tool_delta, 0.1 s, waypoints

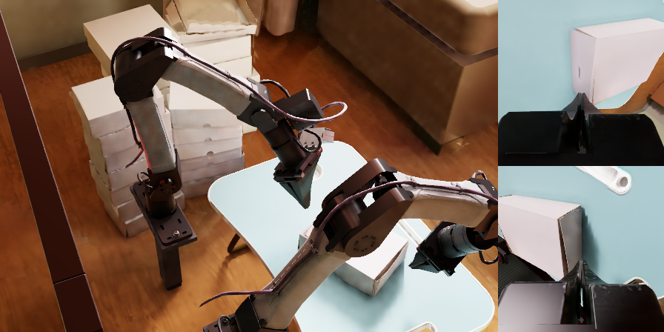R 325 1007 780, -21 84 49, 68 49 -55, 0. L 120 1001 938, 51 84 -19, 67 -52 -53, 0. Camera 1341, 0 69 72, 100 0 0

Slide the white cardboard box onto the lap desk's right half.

R497491499505500501500 L500499500500500500500
